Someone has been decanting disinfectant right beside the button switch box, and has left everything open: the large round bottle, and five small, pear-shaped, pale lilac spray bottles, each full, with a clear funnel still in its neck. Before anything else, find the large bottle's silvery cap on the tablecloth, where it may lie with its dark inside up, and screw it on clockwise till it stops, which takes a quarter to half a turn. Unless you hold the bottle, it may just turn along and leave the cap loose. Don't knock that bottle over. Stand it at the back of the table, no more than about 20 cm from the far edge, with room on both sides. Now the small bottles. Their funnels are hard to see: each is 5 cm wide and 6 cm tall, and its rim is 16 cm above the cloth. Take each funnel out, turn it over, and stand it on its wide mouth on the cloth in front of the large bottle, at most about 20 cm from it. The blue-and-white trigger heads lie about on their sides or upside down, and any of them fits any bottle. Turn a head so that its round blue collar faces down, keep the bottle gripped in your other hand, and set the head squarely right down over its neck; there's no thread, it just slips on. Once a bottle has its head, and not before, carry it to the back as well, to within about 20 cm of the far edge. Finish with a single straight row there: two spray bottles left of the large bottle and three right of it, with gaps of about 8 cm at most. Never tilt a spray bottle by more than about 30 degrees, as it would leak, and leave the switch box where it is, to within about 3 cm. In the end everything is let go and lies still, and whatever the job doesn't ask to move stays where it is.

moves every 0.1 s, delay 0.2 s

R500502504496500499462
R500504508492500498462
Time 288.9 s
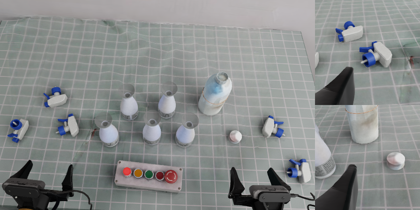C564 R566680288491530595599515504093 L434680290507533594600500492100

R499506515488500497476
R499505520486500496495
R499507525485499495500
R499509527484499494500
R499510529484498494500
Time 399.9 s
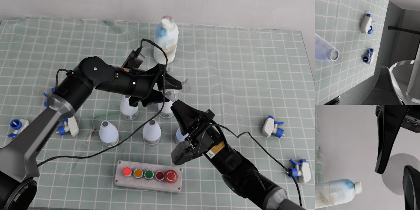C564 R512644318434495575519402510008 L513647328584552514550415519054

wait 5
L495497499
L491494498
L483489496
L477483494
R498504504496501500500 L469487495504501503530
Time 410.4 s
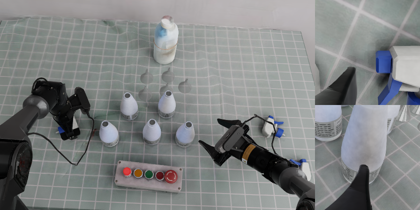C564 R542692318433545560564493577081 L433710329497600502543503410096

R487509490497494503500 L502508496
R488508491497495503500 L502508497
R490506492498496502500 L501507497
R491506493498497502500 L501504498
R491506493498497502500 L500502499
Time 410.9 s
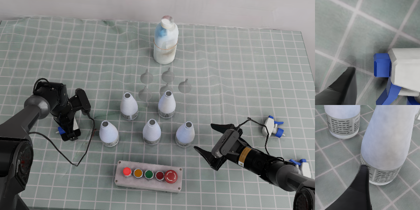C564 R538695316429544555560497580081 L433711329497600500543501410096

R491506493498496503500
R493504494498497502500
R495502496
R497501497
R497501497
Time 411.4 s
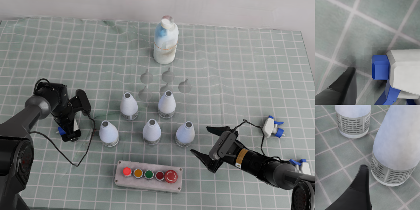C564 R536696314426543552557499582081 L433712328497600500543501410096

R498501497
R498501497
R498501498
R498501498 L500501500500500500467
R499501498 L500501500500500500467
L500500500500500500480
L500500500500500500490
L500500500500500500490
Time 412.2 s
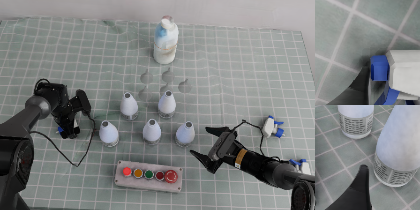C564 R535696314426543551557500582081 L433712328497600500543501410074

L500500500500500500490
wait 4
R493504506500495500500
R486509511500490500500
R482510515501491500500
R482508515502493500500
R485505513502496500500
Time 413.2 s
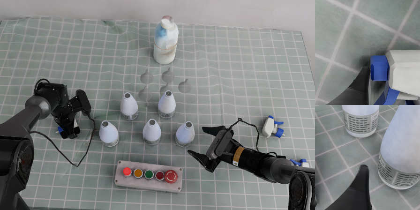C564 R531700316421544543549503587081 L433712328497600500543501410074

R491501512503499500500
R493501511503500499500
R493501511503501499500
R493502511503501499500
R494502511503501499500
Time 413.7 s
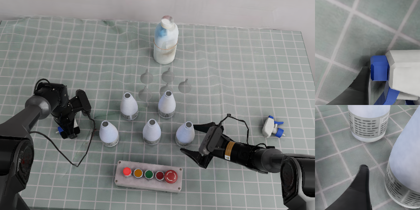C564 R527702318419543540546503589081 L433712328497600500543501410074

R495503511503501498500
R495503511503502498500
R496502510503502498500
R499501509502502498500
R500500508502501498500
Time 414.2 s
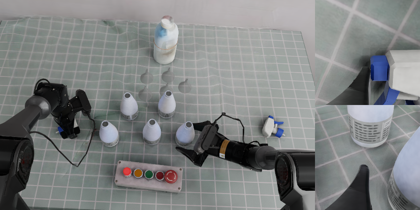C564 R524703319420543541546503589081 L433712328497600500543501410074

R501500508
R501500507
R502500506
R502500506
R501500505501501499464
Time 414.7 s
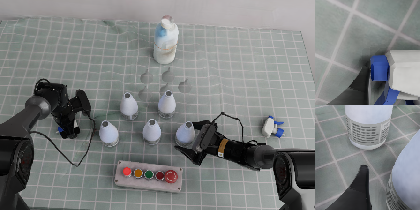C564 R524703320420543541547502588081 L433712328497600500543501410074

R501500504501501500464
R500500502501501500478
R500500501501500500491
R500500501501500500491
R500500500501500500491
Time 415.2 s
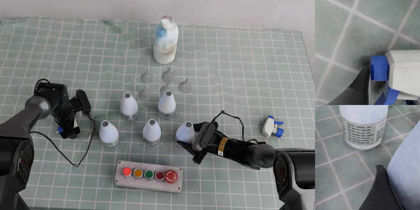C564 R524703321421544542547501588056 L433712328497600500543501410074

hold
hold
hold
hold
R500499500 L500494500
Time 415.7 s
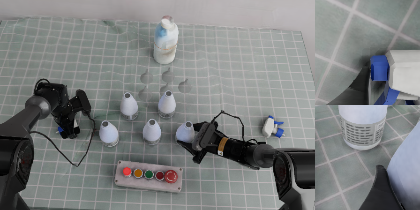C564 R524703321421543543547500588056 L433712328497600500543501410074

R499497500 L500487499
R499495500 L502476500502500500490
R500494500 L504464502503499500490
R500492500 L512457510509498498490
R499491500 L519456515513497497490
R499490500 L522461516514497496490
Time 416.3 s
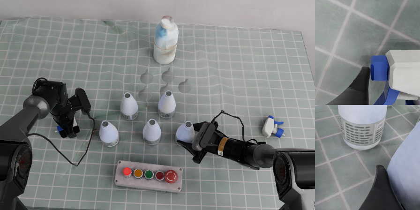C564 R524703321421544543548500588056 L435705328497600502544503410074

R498489500 L526462517515496494490
R498488500502498502490 L528462518516496493490
R497487501502498502490 L527464518515496493490
R497486501502499502490 L529463519516496492490
R497485502502499503490 L531462519517496492490
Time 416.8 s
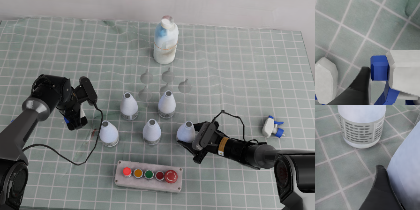C564 R524703321421545542547500588056 L444694333503598518547515413074

R498486502502499502490 L528465517517496492490
R498486501502499502490 L531464515517496491490
R498485500502498502490 L534463514518496490490
R498485499502498502490 L531467511516497490490
R499485497502498502490 L533469507516498489490
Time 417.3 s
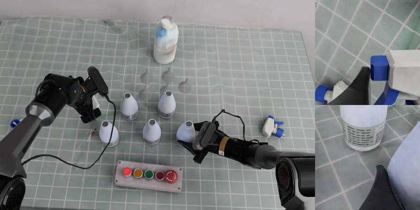C564 R524701321421545542547500588056 L456684338511593536553525419074

R500485496502498502490 L535471502516498489490
R500487496501498502490 L533474500514498490490
R500488494501497502490 L535475497514499489490
R500489492501497502490 L536475494515500488490
R500489492501497502490 L533477494513500488490
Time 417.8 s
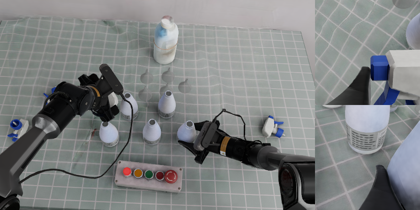C564 R525699319420545540545499589056 L472676338523582552558531425074

R500489491500497503490 L535477492513501486490
R500488490500497503490 L537477490513502485490
R499488491500497503490 L532478491512502486490
R499488490501496503490 L533478489512503485490
R499489489501496503490 L535477487512504483490
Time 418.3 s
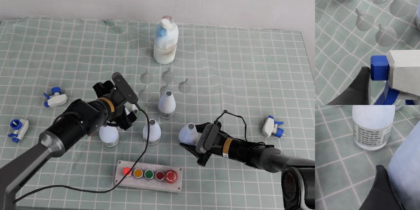C564 R526698317420546538543499591056 L486672333537570561562531427074

R499489490500496503490 L530479489510504485490
R499490489500496503490 L532478488509506484490
R500490488500496504490 L534477486509507482490
R499490490501497504490 L527479488508506485490
R499490489501496503490 L528479487507507483490
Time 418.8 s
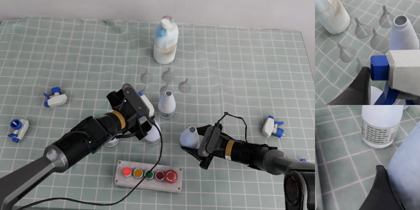C564 R526697314418546535539500592056 L498669326553556563561527425074

R499490488501496503490 L531479485507508481490
R500490487501495503490 L535478481507511478490
R500491486500495503490 L536478480506513478490
R500490486500495503490 L536480479505515478490
R500491485500495503490 L535482479504515479490
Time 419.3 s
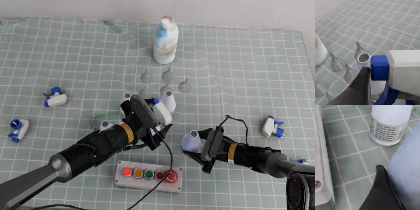C564 R527697311417545533536499593056 L509664320570539559557518420074

R499490485500495503490 L534483479502516479490
R499491486500495503490 L532483479502516480490
R498491489500496503490 L522486485502511486490
R498491491500497503490 L519486486502510488490
R497491491500497503490 L517487488501509488490
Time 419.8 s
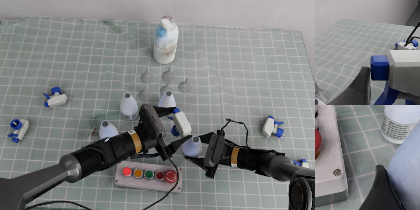C564 R528696307415545528531499595056 L522661311588519543543507410074

R497491491500497503490 L517487488501510488490
R497492492499497503490 L513487490501508490490
R497492493499498502490 L511487492501506491490
R497492493499498502490 L510487494501505492490
R497492494500498503490 L510487494502505492490
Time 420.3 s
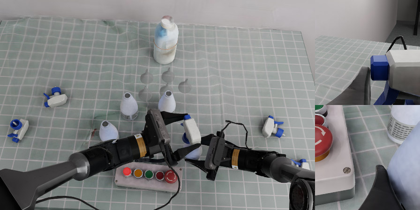C564 R527696305415545527529499596056 L527660307594510534534501406074

R497493494500498503490 L509487495502505493490
R497494494500498503490 L507486497502504493490
R497493494500498502490 L507486497502504493490
R497493494500498502490 L508485497502504493490
R497493494500498502490 L506486498502503494490
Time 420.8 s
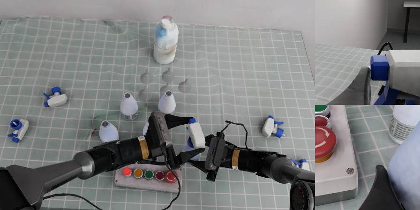C564 R527695305414545526529499596056 L529659304596505528528499404074

R498495495 L504487499502502495490
R499497497 L502488500502501496490
R499497498 L502489501501500497490
R499498498 L502489501501500497490
R499498499 L502489501501500497490
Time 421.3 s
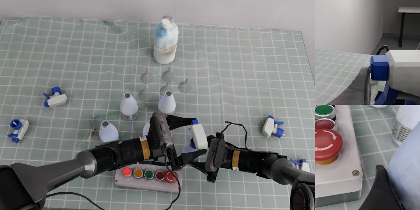C564 R527694304414544525527499596056 L530658303597502526526498403074

L501491501
L501493501
L500495500
L500496500
L499497501
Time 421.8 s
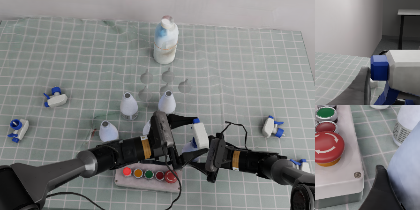C564 R526694303413543525527499596056 L531657303597501526526499403074

L499498501
L499498500
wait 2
L498500500503500496490
L497501500506500492490
L497506500505500493490
L497515502502499498490
L498519502
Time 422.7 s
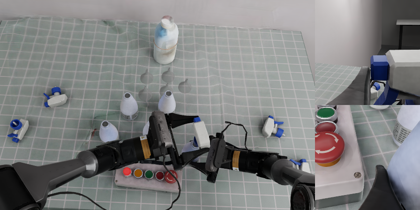C564 R526694303413543525527499596056 L531653303596490524525501403074

L498519503
L498519503
L498519503
L498518502
L498518502
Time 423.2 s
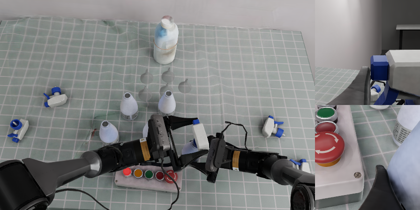C564 R526694303413543525527499596056 L531657303596489524525501403074

L498518503
L498519503
L498520503499499503490
L497522503499498503490
L497523503498498504490
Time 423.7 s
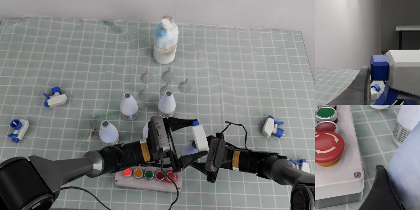C564 R526694303413543525527499596056 L531658303596487524524501403074

L498523503498498505490
L498523503497499506490
L498523503497499506490
L498523503497499506490
L498523502497499506490
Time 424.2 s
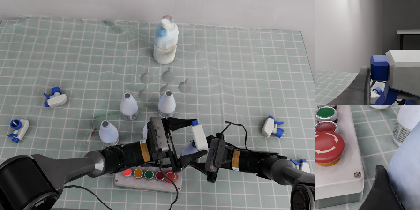C564 R526694303413543525527500596056 L531658303596485525525501403074

L498523502497499506490
L499521502498499506490
R499498500 L499519502498499506490
R499497500 L499517502498499506490
R499497500 L499515501498499505490
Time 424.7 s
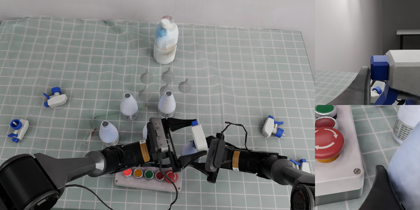C564 R527695303414545525527499596056 L531659303596485525525501403074

R499497500 L499515501498499505490
R498497499 L499508501498499505490
R498497499 L499502501497499505490
R500499500 L500492500498500503490
L500488499
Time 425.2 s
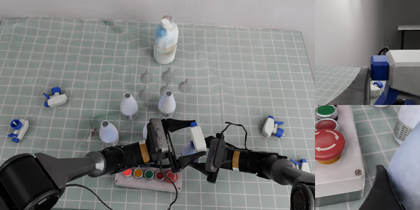C564 R527694303414544524527500596056 L530661303596489526526501403074

L500481498
R501502501 L501476498502501497490
R502503501 L501472498503501496490
R502503501 L501468498503501496490
R502503501 L501469498503501495490
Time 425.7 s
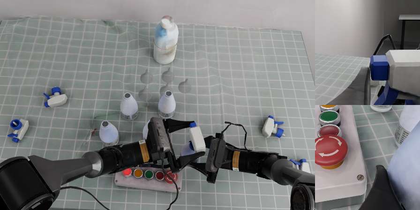C564 R526693303412542524526500596056 L530663303596497526526499404074

R502503501 L501470498503501494490
R502503502 L501470499504501493490
R502503502 L501471499504501492490
R502503501 L500470498504501492490
R502503501 L500470498504501492490
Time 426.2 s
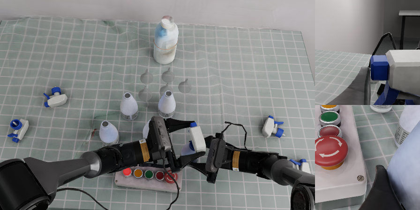C564 R526693303413542524526500596056 L530663303596499526526499404074

R501502501 L501474498504501493490
L501483499503501495490
L500492499
L500498500
hold
